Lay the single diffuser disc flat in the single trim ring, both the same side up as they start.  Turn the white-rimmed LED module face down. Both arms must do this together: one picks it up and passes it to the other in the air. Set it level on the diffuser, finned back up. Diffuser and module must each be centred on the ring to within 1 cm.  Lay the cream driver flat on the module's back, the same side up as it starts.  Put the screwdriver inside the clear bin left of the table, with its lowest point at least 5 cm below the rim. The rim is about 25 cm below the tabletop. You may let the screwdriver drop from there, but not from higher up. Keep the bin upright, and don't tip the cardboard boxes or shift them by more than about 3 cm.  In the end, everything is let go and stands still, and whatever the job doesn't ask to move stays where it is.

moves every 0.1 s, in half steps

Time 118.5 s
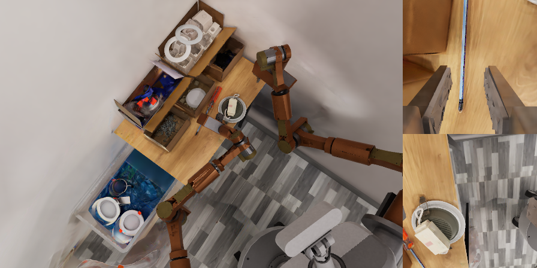C576 R565789369500600500575500434084e579773310 L505811339468586541582546466020e471763249

L475508482493502516500
L488502493497502508500
hold
hold
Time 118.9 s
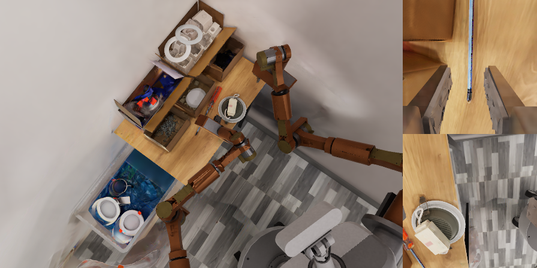C576 R565789369500600500575500434084e579773310 L503812337464585539579550464020e471763249

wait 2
L497512508
L495522516
L493534522
L492540528
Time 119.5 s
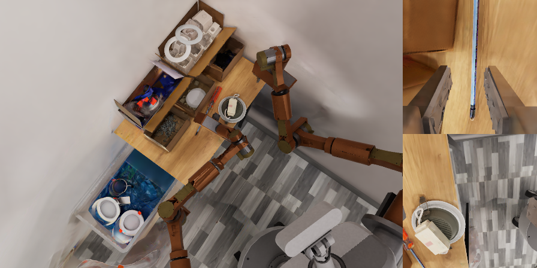C576 R565789369500600500575500434084e579773310 L501816342464584540579550464020e472763249

L491534521498502500500
L493524514
L493520510
L493518508
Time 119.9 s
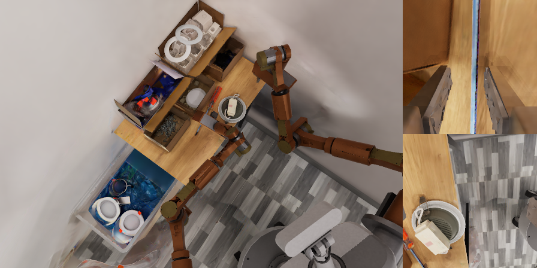C576 R565789369500600500575500434084e579773310 L499821345465585539578550463020e474764249

L493516508
L496514506
L498508504500500500480
L500502502502500500480
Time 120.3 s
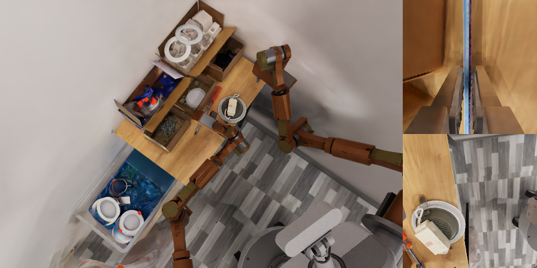C576 R565789369500600500575500434084e579773310 L499824346465585540578550462004e475765249

hold
hold
hold
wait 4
L502486498
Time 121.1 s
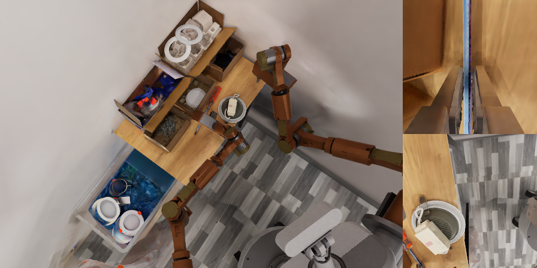C576 R565789369500600500575500434084e579773310 L499824346465585540578550463004e475765249

L504472496
L504458494
L507448492498500498497
L497450478496502494497
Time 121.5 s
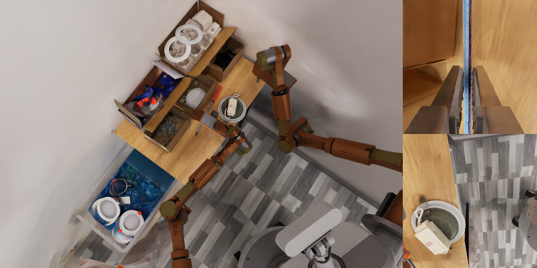C576 R565789369500600500575500434084e579773310 L500816343466586539579549462004e471762249

L488454465495504492497
L466458434491506485497
L454456409487510477497
L436466400485508479497
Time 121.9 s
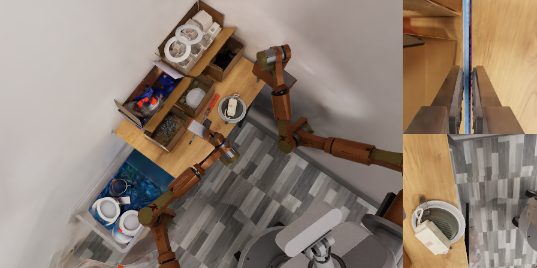C576 R565789369500600500575500434084e579773310 L493806328479592534582536455004e454763243

L433474397487508481497
L427488397489506485497e412540432
L420496399489504487497e421546427
L423504397489506487497
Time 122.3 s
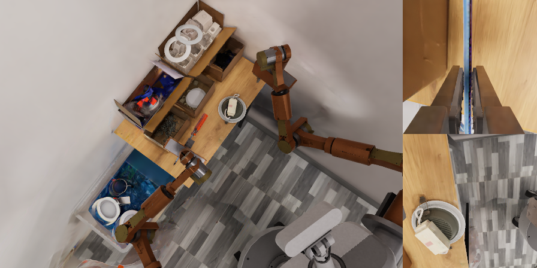C576 R565789369500600500575500434084e579773310 L478803306491596526583522449004e436769230

L421502397489506489497
L418502398489504489497
L418502398489504489497
L418500398491504489497e442526408
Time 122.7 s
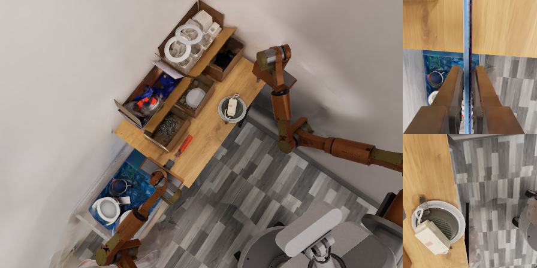C576 R565789369500600500575500434084e579773310 L461803285499598519582511445004e420773212

L419502396491504489497e448526404
L416508402489504491497
L412510410488504493497
L403518420490502497497
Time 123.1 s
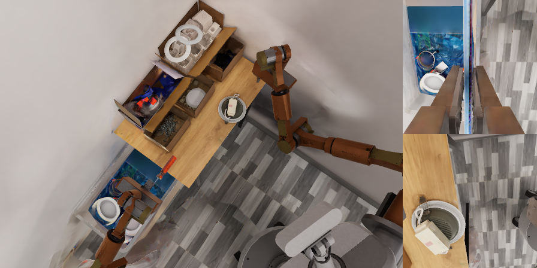C576 R565789369500600500575500434084e579773310 L446804267505599512581502442004e410776194

L399524427490500499497
L398534439490500503497e475504422
L397544449492500505497e484506431
L418564465492500505497
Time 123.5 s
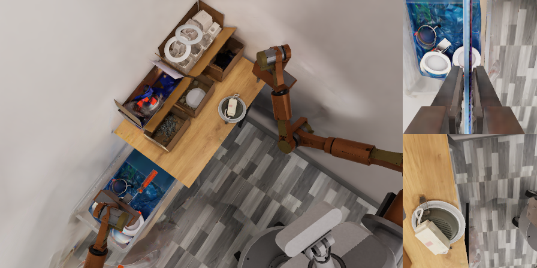C576 R565789369500600500575500434084e579773310 L422813254503600505581500441004e404777177

L434576474492498505497
L461596489492500505497
L476612500492500505497
L491622507492502505497
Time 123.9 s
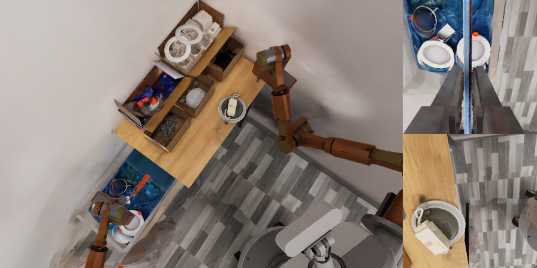C576 R565789369500600500575500434084e579773310 L414834252499600499581501442004e406781172

L499626512492502505497
L503630514492502505497e541552523
L501628516492500505497e546554527
L505626514492500503497
